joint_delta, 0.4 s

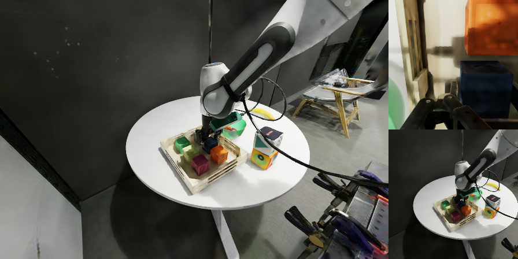R joints 11 48 1 -95 -2 143 17, 660 145 44, 0 0 -100, 5 100 0, 66. Camera 277 484 476, 69 -45 -57, -57 -82 -4

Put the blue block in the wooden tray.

R499442502480501462500514
